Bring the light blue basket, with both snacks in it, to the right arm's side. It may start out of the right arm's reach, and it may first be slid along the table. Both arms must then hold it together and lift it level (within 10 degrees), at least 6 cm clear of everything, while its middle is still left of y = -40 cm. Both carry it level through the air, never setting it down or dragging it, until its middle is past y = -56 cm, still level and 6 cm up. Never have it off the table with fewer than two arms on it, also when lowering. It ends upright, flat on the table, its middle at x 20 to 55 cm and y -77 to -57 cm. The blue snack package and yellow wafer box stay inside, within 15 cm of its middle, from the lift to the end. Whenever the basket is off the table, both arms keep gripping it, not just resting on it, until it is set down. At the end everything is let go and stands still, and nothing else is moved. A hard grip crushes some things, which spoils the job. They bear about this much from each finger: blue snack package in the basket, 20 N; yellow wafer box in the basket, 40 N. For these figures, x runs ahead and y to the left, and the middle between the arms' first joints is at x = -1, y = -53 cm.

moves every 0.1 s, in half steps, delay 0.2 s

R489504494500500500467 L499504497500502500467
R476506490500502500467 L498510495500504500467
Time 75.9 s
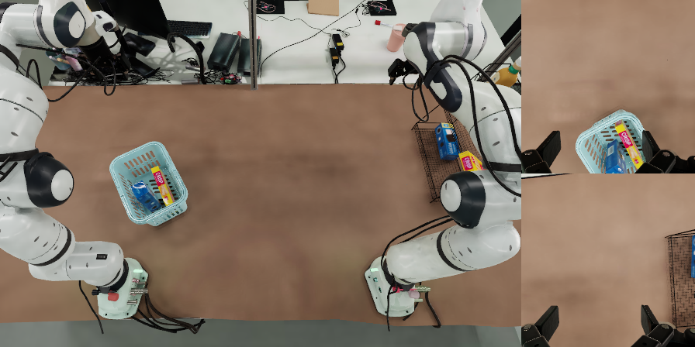C564 R624701435502600509600499492089e625649309 L372699437500600502600500502090e363651319

R453514478499502502469 L498520487498510499470
R432520466499504502480 L496530482499516497481
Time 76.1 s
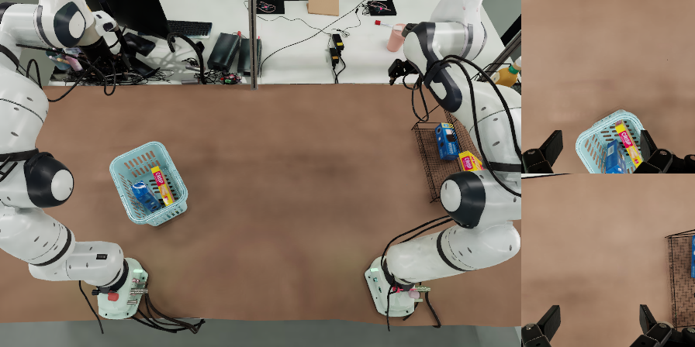C564 R623702435502600508600499493071e625649309 L372699437500600501600500501070e363651319

R420524455501506503490 L494540477499522497491
R413522450501508503500 L494544469502524496500
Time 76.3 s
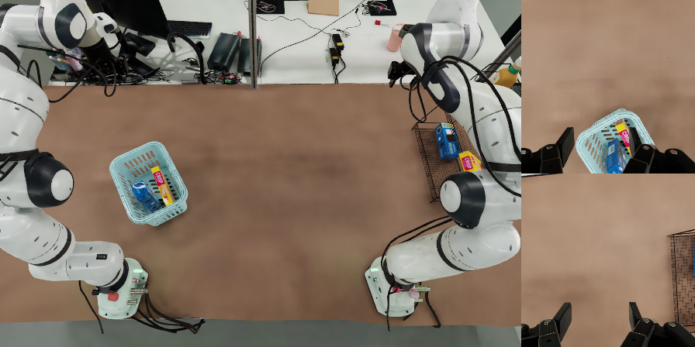C564 R620703434501600508600499492056e624649309 L372701436500600500600500499056e363651319

R415522446503508504500 L494546465501526494500
R418522445503508504500 L495546459501528494500
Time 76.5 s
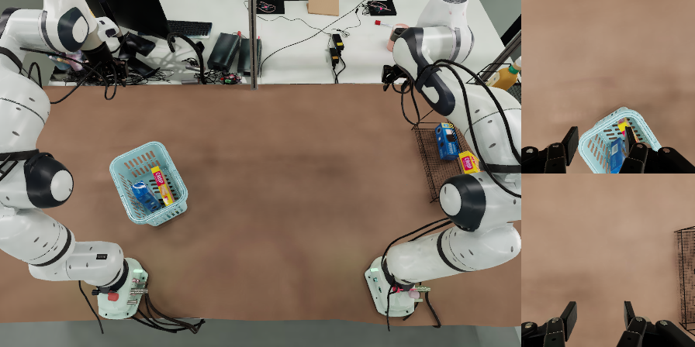C564 R611705430501600506600500491056e623648307 L371706435500600499600500492056e363650317

R420524446503508504500 L496548457501528494500
R420524446503508504500 L497548458502528492500
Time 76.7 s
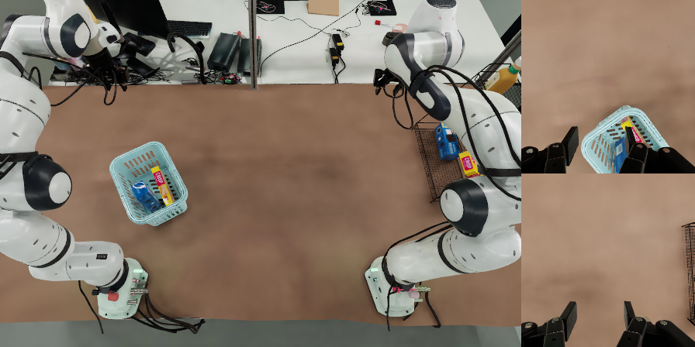C564 R604707427501600506599500490056e623648305 L370710433500600498599499485056e363650315

R420524446504508505500 L499548459502526492500
R420524446504508505500 L499548459502526492500
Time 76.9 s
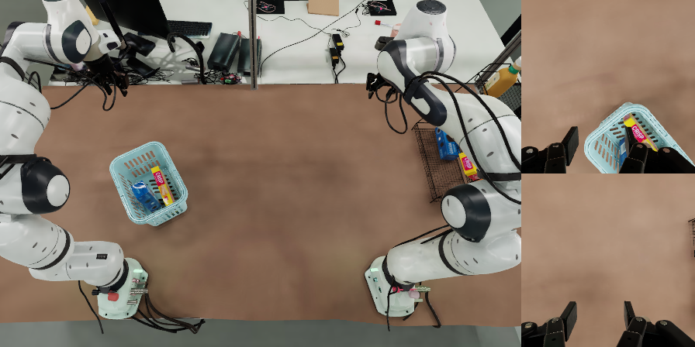C564 R598709424501600506599500489056e622647303 L370714431501600498598499479056e363649313

R418524445503508506500 L498550461502528492500
R418524445502508505500 L498550461502528492500
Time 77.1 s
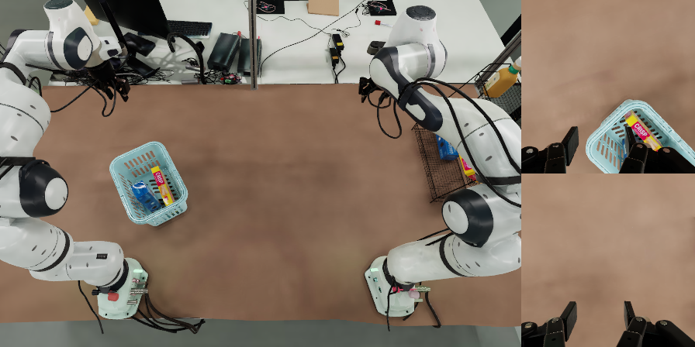C564 R592711421500600506599500487056e622647301 L369718429502600497596498473056e363648311

R417524447502508505500 L498550461502528492500
R416524449502510505500 L497548462502526492500
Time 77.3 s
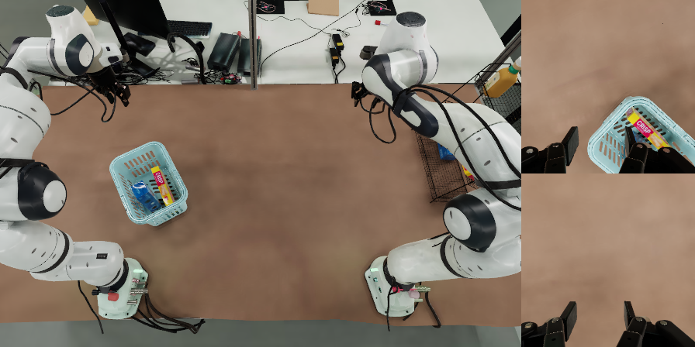C564 R586712418500600506599501486056e621647299 L369722427502600496594497466056e363648309

R416524449503510508500 L499548463502526492500
R418524450503508508500 L499548463502526492500
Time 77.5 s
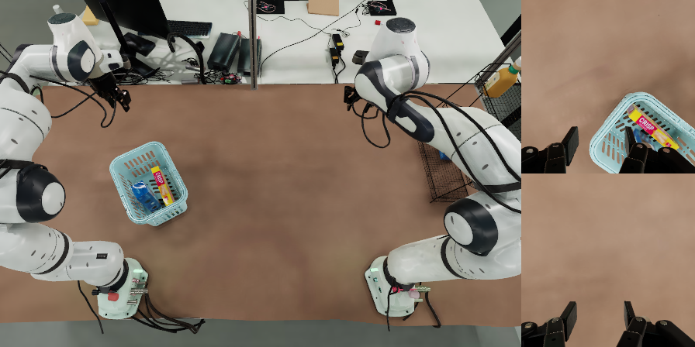C564 R581714416500600506599501485056e621647298 L368725425503600496592496462056e363648308

R419524448503508508500 L501548464502528492500
R421522449502508505500 L500548466500528491500
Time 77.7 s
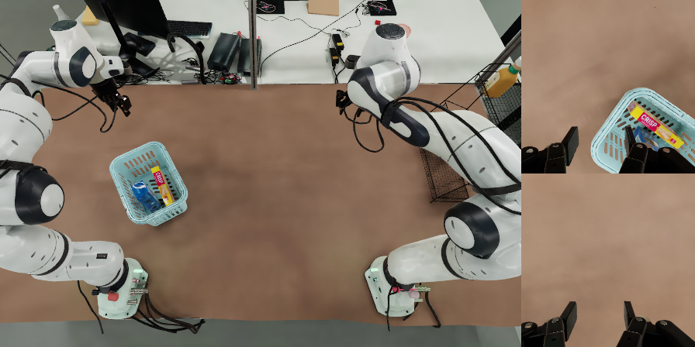C564 R573716412499600506599502484056e620647297 L368730423503600495589495454056e363647307

R419522448502510505500 L500548466500528491500
R418522450502510505500 L499548468502526492500
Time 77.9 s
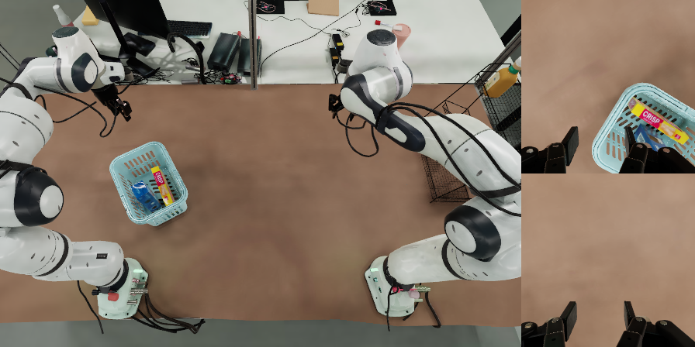C564 R568718410498600506598503483056e620647296 L368733421504600494586494450056e363647307

R418524450501510507500 L500548470502526492500
R419524453501508507500 L500548470502526492500
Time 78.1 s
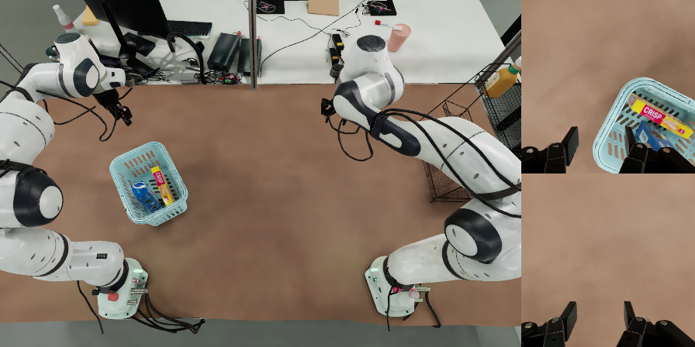C564 R560720406498600506598503481056e619647296 L367739419505600492582492443056e363647306

R419524453501508507500 L500546470502528492500
R418524454501508507500 L500548470502528492500
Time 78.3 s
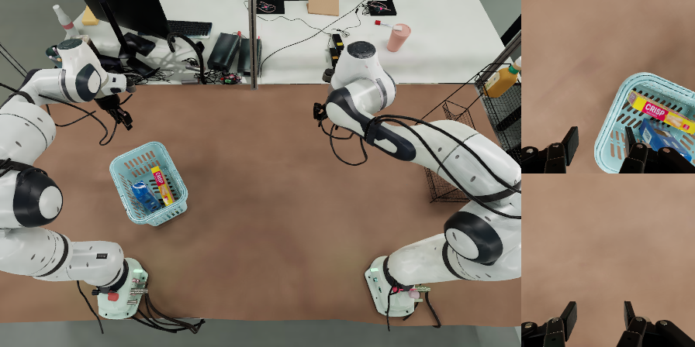C564 R554722402497600506598504480056e618647295 L367743417505600492578491438056e362647306

R415526455499510506500 L502548471502526492500
R414528457499510506500 L502548474501526494500
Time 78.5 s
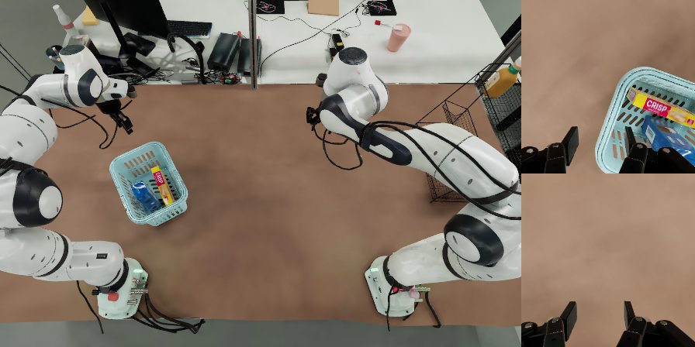C564 R549723400497600507598505479056e618647295 L367746416505599491575490434056e362647306

R413528459499508506500 L501548476501526494500
R412530461499508506500 L502550479502526492500
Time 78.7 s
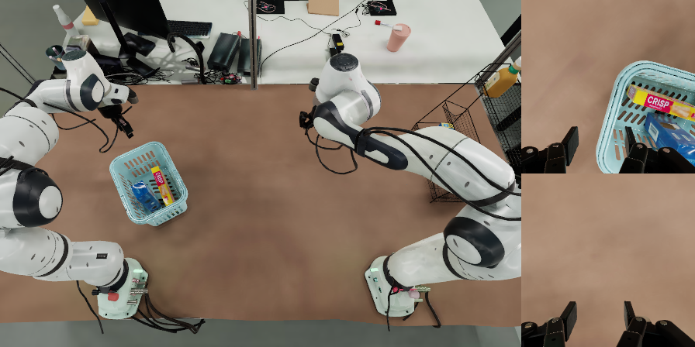C564 R543724396496600507597505477056e617647295 L366750414505599490570489430056e362647306

R414528461499508506500 L501550480502526492500
R421526465499508506500 L501548485501524494500
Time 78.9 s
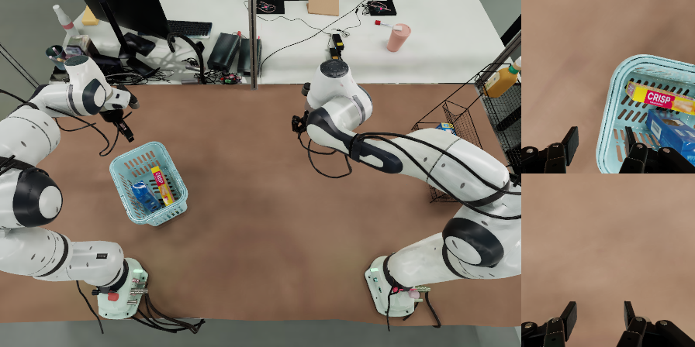C564 R535727392495600507597506476056e616647296 L366755412505599489564488424056e362647306

R439518475499508506500 L503538490501520494500
R448514479498506504500 L505530496501516494500
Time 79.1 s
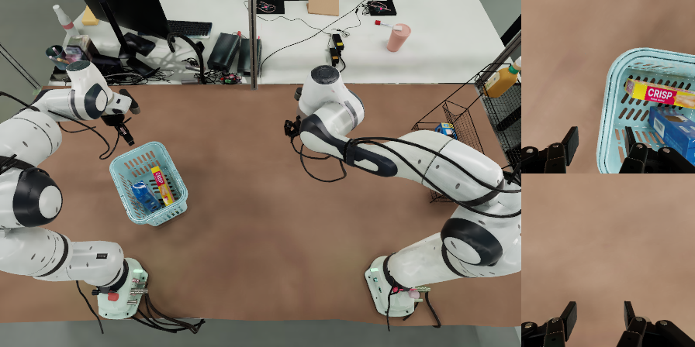C564 R531728390495600507597507475056e615647297 L366757411505599489561488421056e362647306

R457510484498506504500 L505522498501512494500
R457508487500506504500 L505518498501510494500
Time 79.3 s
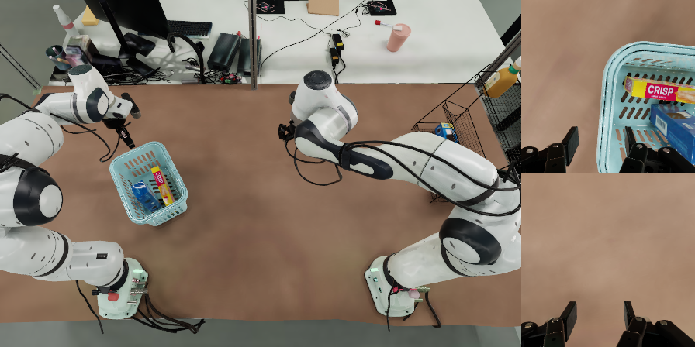C564 R527730388494600506596507474056e614648298 L366760410505599488557487419056e362647307

R460506490500506504500 L504516500501508494500
R465504493 L504514500501508494500
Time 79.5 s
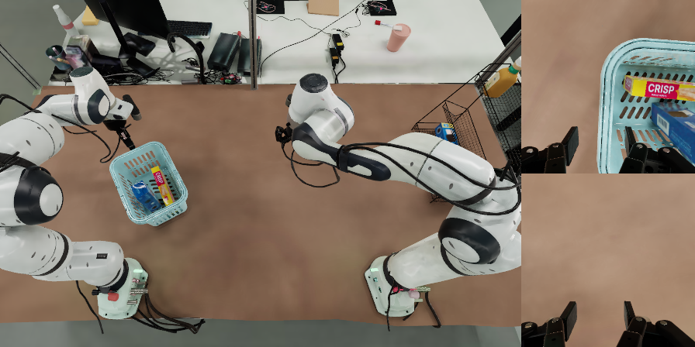C564 R525731387494600506596508474056e613648298 L366761410505599488555487418056e362647307

R472502497 L504510500503506495500
R474500498 L506508501502504496500
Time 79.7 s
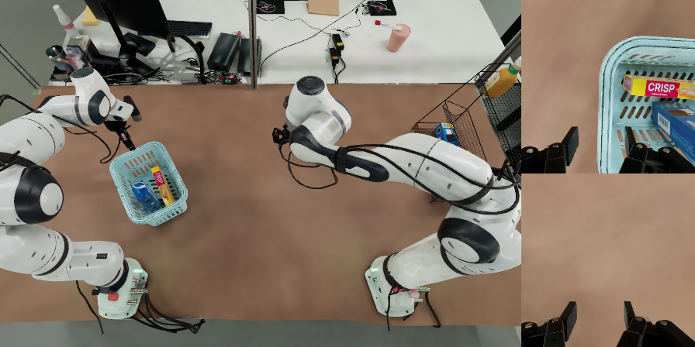C564 R522732385493600506596508473056e613648299 L365763410505599487554487417056e362648308

R474500498 L506508501502504496500
R472500497 L506508501500506496500
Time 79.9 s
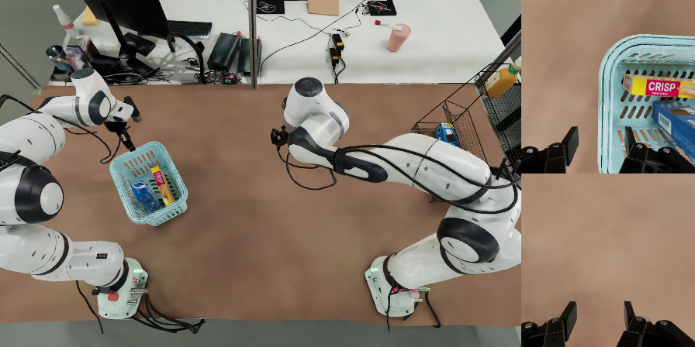C564 R522732385493600506596508473056e613648299 L365763410505599488553487416056e362648308

R472500497 L506508501500506496500
R478500500 L506506501502504496500
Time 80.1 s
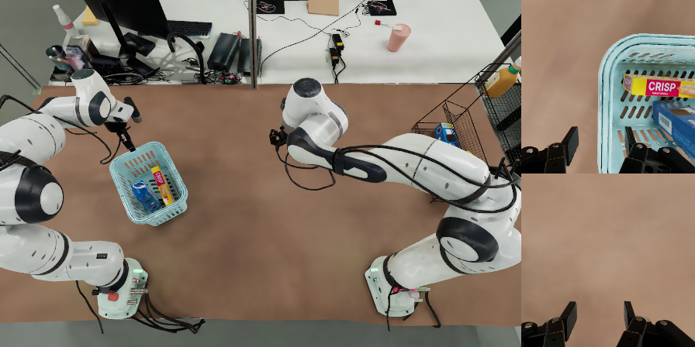C564 R520732384493600506596509472056e612648299 L365763410505599487553486416056e362648308

R485498503 L505504503
R488498505 L505502503
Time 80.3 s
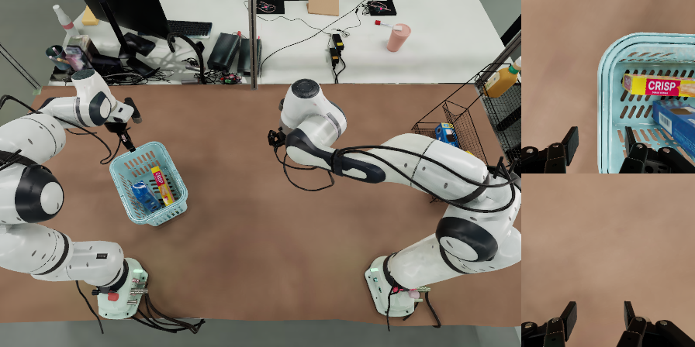C564 R519733384492600505596509472056e612648300 L365764409505599487552486416056e362648308

R490496506 L506502501
R490496506 L504502500
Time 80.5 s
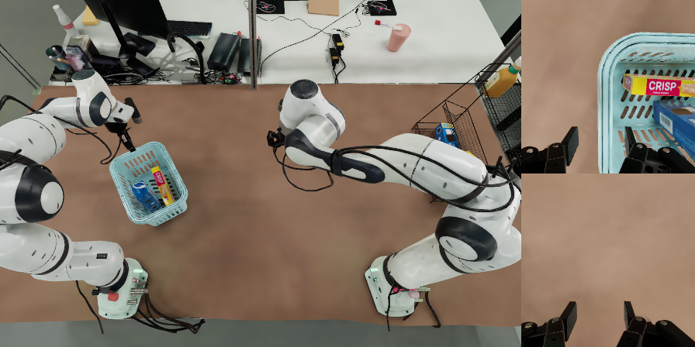C564 R519733384492600505596509472056e612648300 L366764410506599488552486415056e362648309

R490496506
R493498505
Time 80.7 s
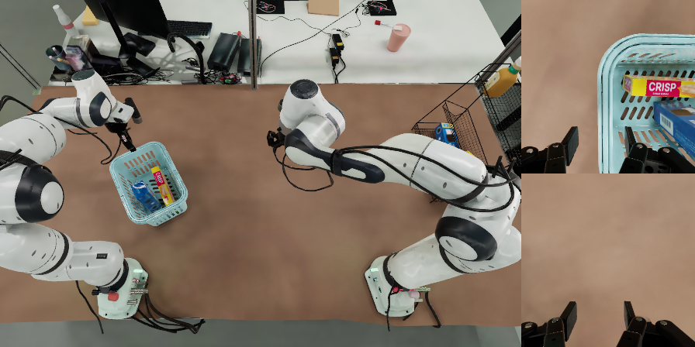C564 R518732384492600505596509472056e612648300 L366764410507599488551486415056e362648309

R495500504
hold
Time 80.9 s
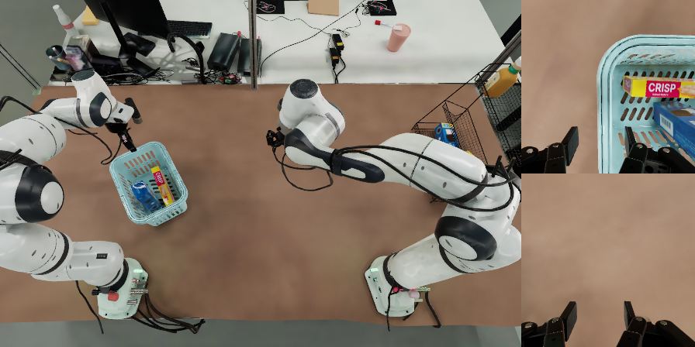C564 R518732384492600506595509472056e612648300 L366765410507599488551486415056e362648309

hold
hold
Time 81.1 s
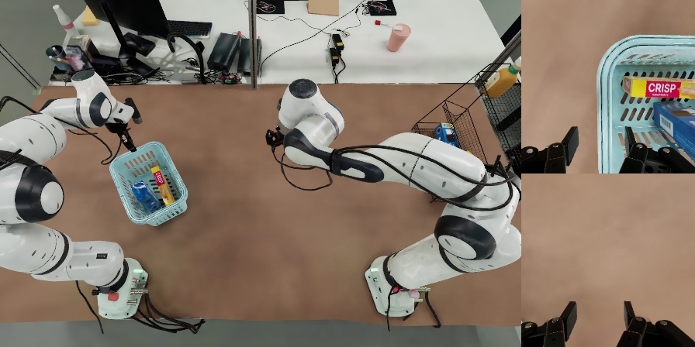C564 R518732384492600506595509471056e611648301 L366765410507599488551486415056e362648309

hold
hold
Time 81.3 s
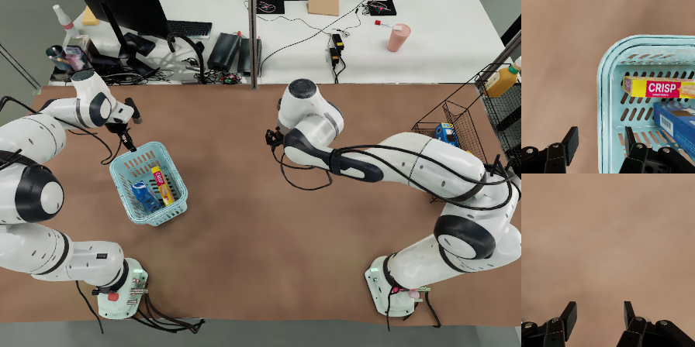C564 R518732384492600506595509471056e611648301 L366765410507599488551486415056e362648309

L502514496
L503528495
L503544490
L503550490
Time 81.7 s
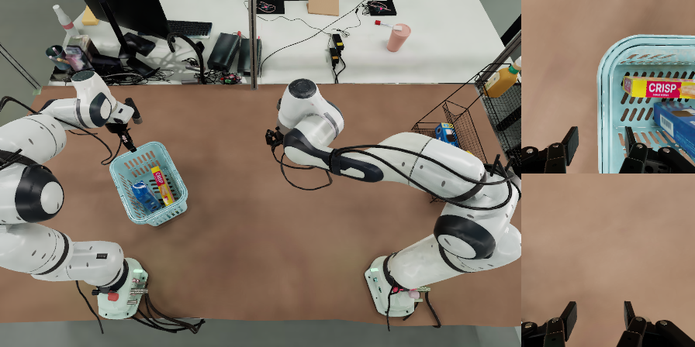C564 R518732384492600506595509471056e611648301 L366766409507599488551487415056e362648309

L504550493
L502540496
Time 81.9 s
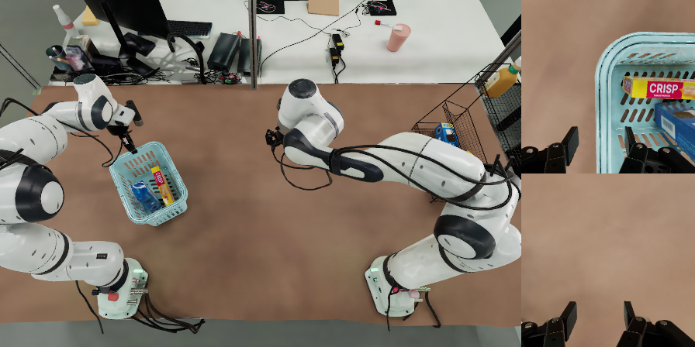C564 R518732384492600506595509471056e611648301 L366769409507599489551487415056e362648309

L503532499
L503526499
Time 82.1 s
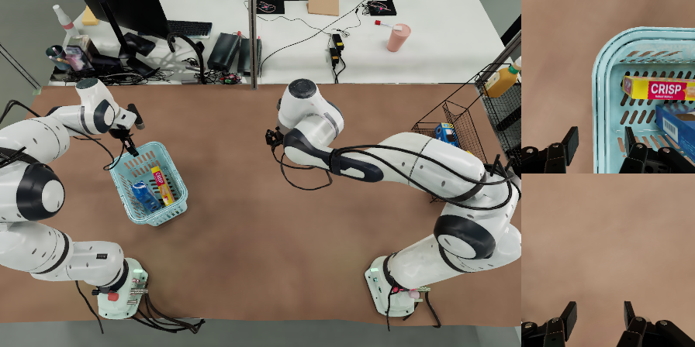C564 R518732384492600506595509471056e611648301 L366773408507599488551487415056e362648310

L503524499
L503522499
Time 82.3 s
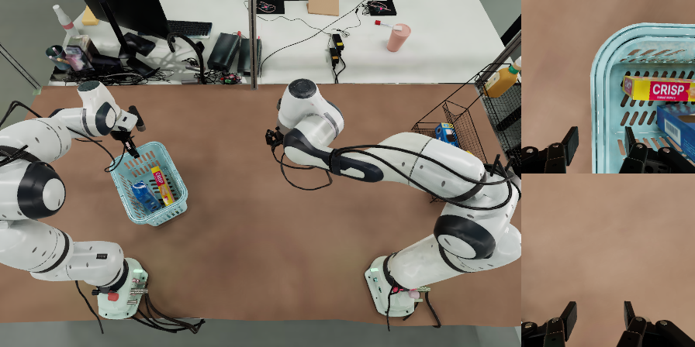C564 R518732385492600506595509471056e611648301 L366774408507599488551487415056e362648311

L503520499
L503518499498502499484
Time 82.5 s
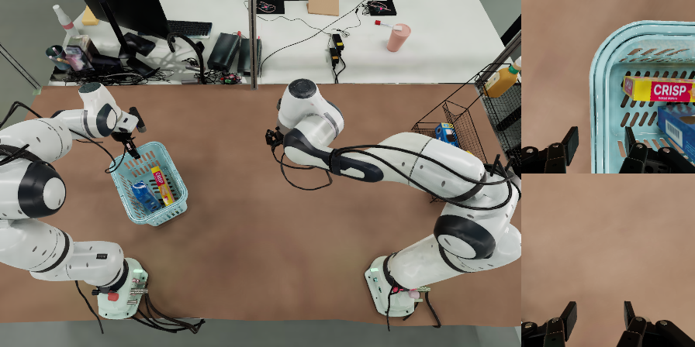C564 R518732385492600506595509471056e611648301 L366776407507599488551487415056e362648312

L503518499498502499484
L504514502498500499460
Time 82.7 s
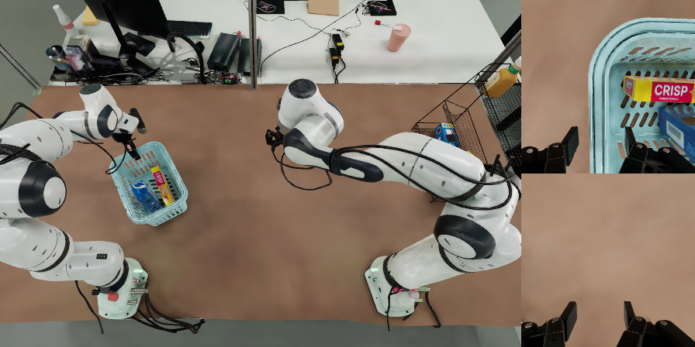C564 R518732385492600506595509471056e611648301 L367777407507599488551486415048e362649312

L503510504500500500460
L503508504500500500460
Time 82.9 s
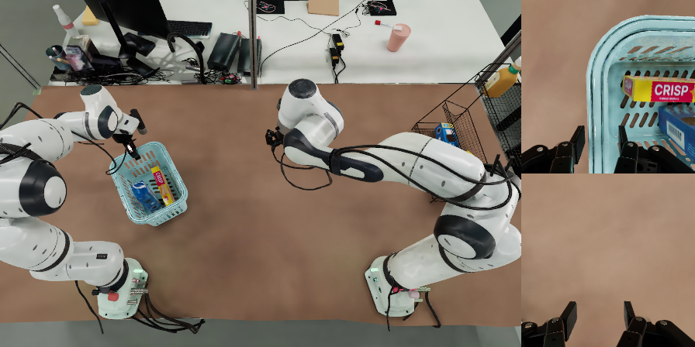C564 R518732385492600506595509471056e611648301 L367778407507599488551486415036e362649313

L503506504500500500469
L503504504500500500480
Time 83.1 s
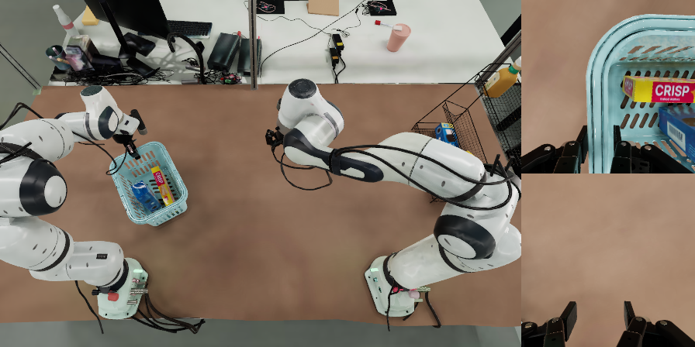C564 R518732385492600506595509471056e611648301 L367778407507599488551486415020e362649313

L503504504500500500482
L503504504500500500482
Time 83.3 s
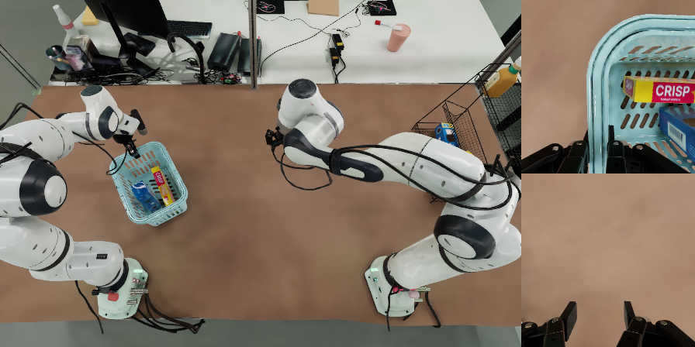C564 R517732384492600506595509471056e611648301 L367778407507599488551486415019e362649313

L503504504500500500482
L503504504
L503504504
L503504504
L503504504
L503504504
L503504504
L501504503
L501504503
L501504503
L501504503
L501504503
L501504503
R490502493 L505492496504500502490
R477504488500502500500 L507480490509500505490
R453510478499504502500 L511480488509496505490
R430516470499506502500 L516480483506494506490
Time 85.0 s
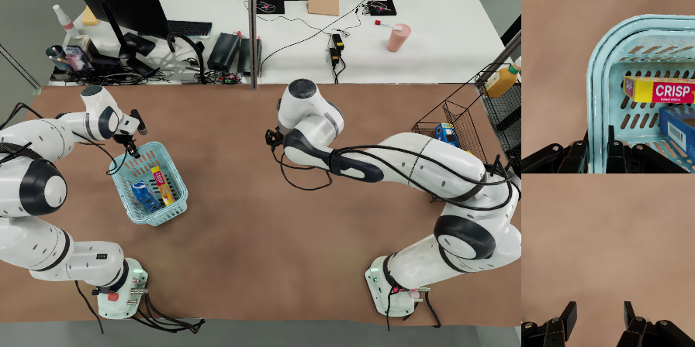C564 R517732384492600506595509472056e611648301 L367778407507599489551487415019e362649312

R414522466499506502500 L524480476504484505490
R404528467498506504500 L533480472503476504490
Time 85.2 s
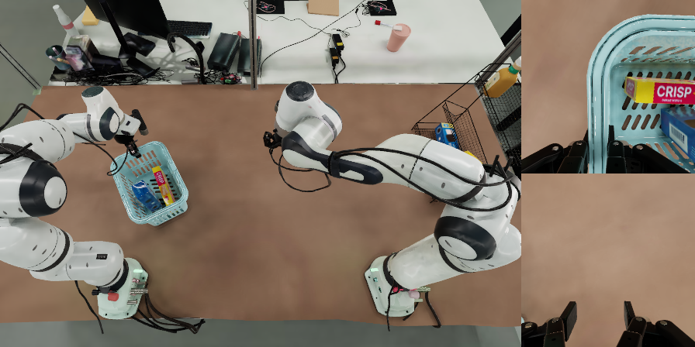C564 R512733380492599507595510471056e610648301 L369778407506599491551489415019e362648312

R400532472496506503500 L542480468503468504490
R399534476495508504500 L550480465503464504490
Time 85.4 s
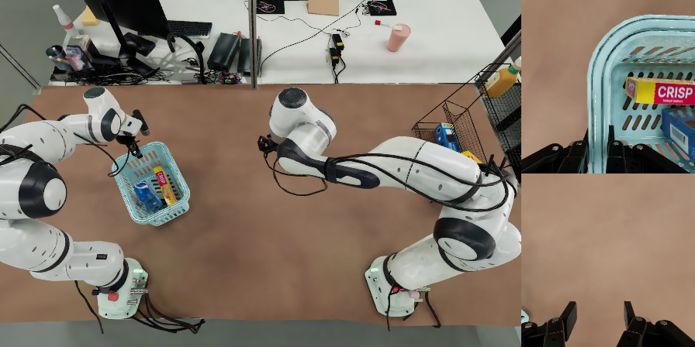C564 R508734377492599507595510470056e609649302 L370778407506599491554489416019e363648311

R398538478495508504500 L555480464501462503490
R398542480495508504500 L556480462502462501490
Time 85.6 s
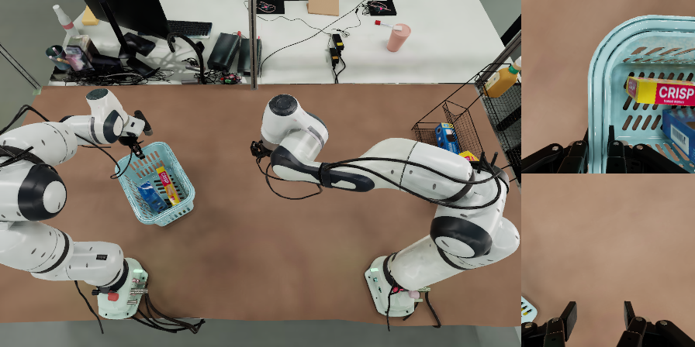C564 R502736374492599507595510469056e607650304 L374778405506599492559490420019e363648310

R400546479495508504500 L556480462502462501490
R401550477495508504500 L555480461502462501490
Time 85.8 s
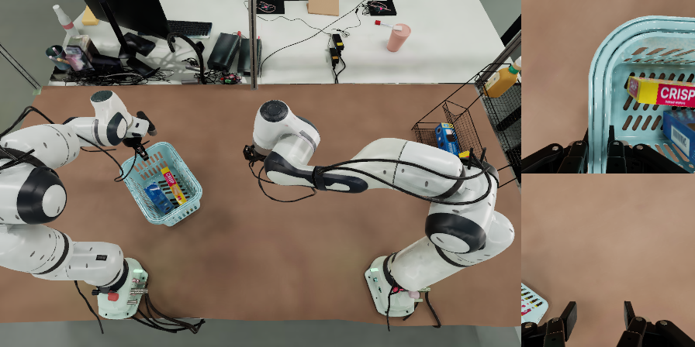C564 R494740370491599507594511467056e603651307 L379778403507599492567490427019e364648308

R405556479495508504500 L555480459502462501490
R406562480495508504500 L557480460502462501490
